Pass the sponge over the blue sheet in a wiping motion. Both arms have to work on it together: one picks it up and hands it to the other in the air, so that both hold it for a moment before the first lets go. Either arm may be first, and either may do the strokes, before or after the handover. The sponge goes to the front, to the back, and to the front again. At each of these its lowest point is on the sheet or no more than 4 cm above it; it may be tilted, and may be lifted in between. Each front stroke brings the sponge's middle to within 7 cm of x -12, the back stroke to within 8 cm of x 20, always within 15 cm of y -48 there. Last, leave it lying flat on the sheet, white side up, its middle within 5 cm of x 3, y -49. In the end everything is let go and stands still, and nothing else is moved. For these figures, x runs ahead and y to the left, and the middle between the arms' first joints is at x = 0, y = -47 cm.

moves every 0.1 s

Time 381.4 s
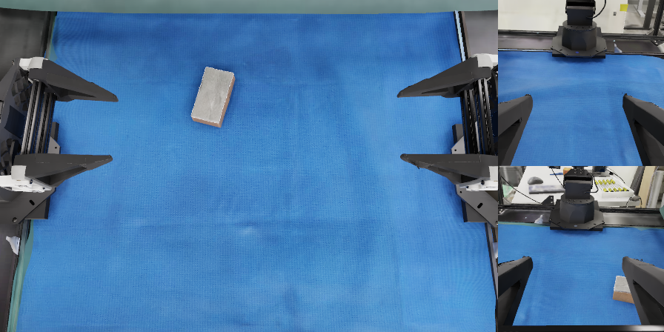C577 R545600283400504500500496600069 L461601282600508499499497400069

L505497501497499499500
L511492503495498498500
L522487507491494497500
L530480511488491495500
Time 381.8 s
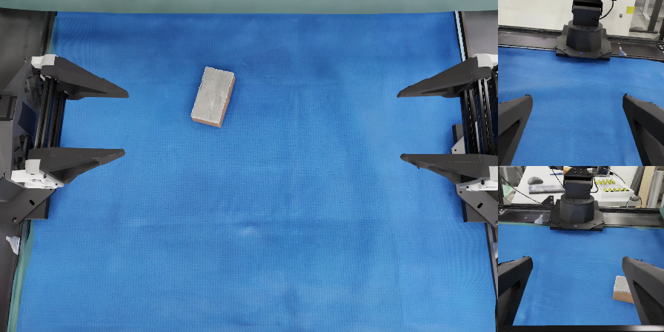C577 R545600283400504500500496600069 L465600284600508503504491401069

L534482514485488496500
L535485516484487496500
L534491520486485497500
L533497522488483498500
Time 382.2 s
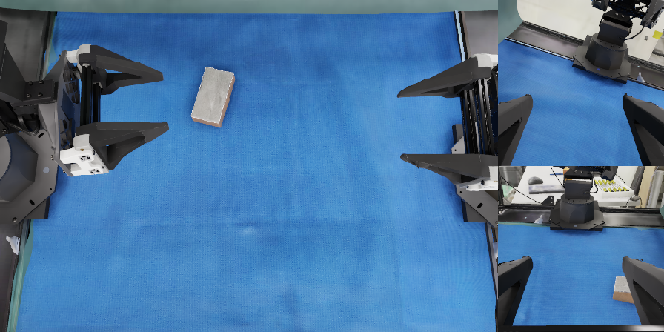C577 R545600283400504500500496600069 L477599291598509519521474406069

L531504522489482500500
L528508522490482502500
L524513522492481503500
L521517521493481504500
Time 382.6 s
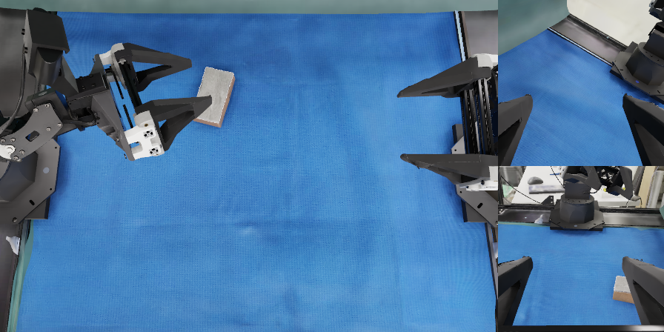C577 R545600283400504500500496600069 L486606300590518540544466417069

L517521518494481506500
L513523517495482507500
L509525515495482508500
L506527513496482509500
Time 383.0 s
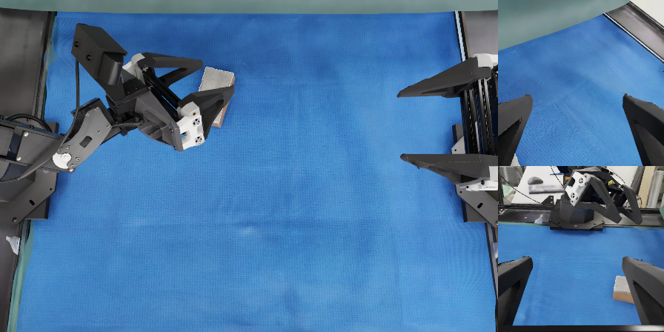C577 R545600283400504500500496600069 L489618307575531558566468432069

L503528510497483510500
L500529508497484510500
L498530505497484510500
L496529504497484511500
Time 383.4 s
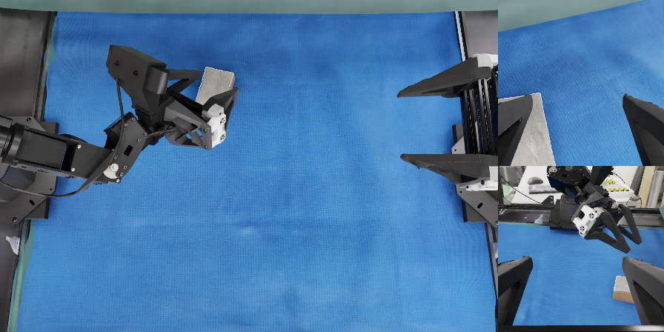C577 R545600283400504500500496600069 L488632311555544571583477450069

L493529501497485512500
L492525499498487511500
L495516498499492507500
L496511497499494505500
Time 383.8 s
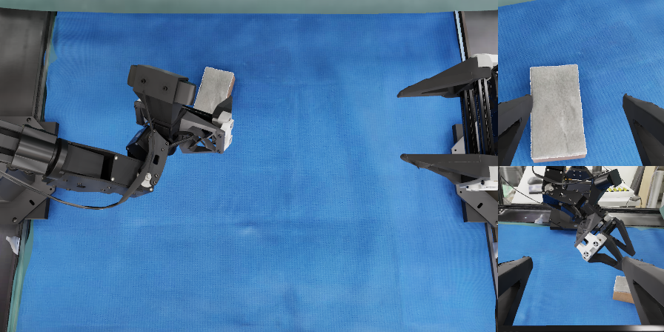C577 R545600283400504500500496600069 L484643312536552577593490464069

L496509496499494505500
L496507496499495504500
L498505495499496503500
L499502496499497502500
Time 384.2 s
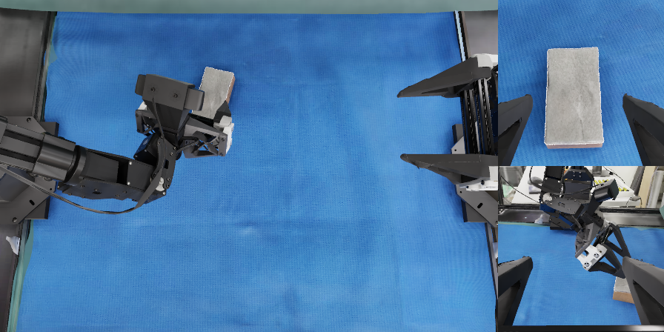C577 R545600283400504500500496600069 L481649312526556579596496471069

L502498496
L502497496500499500500
L501497496500499501500
L501498496500499501500
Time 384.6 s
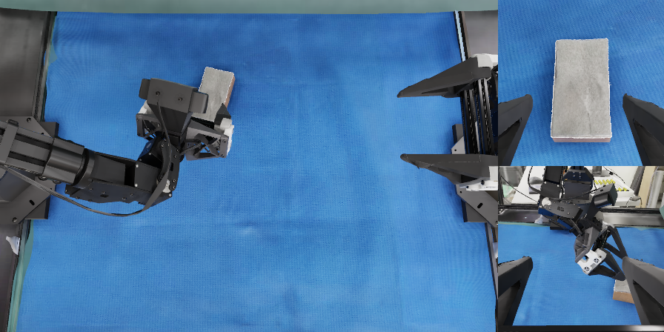C577 R545600283400504500500496600069 L480651311521557579597500474069

L501499496500499501500
L502497496
L503494497
L505492497
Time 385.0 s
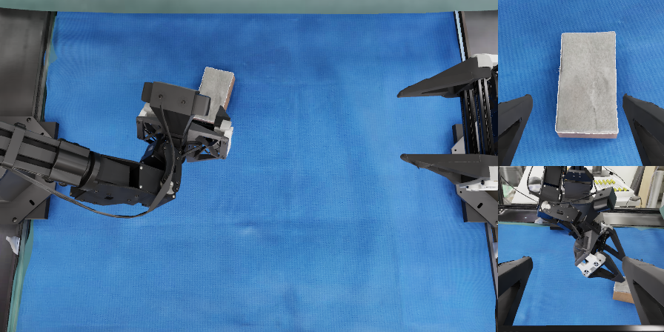C577 R545600283400504500500496600069 L479653311518558579597503476069

L505492497
L505491497
L505491497
L505491497
L505491497
L505491497
L505492498
L504493499
L503494500
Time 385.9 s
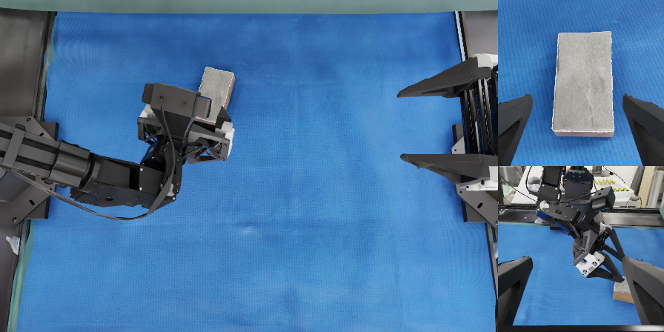C577 R545600283400504500500496600069 L480652311519558579597502475069

L502494500
L502494500
L502495500
L501496500
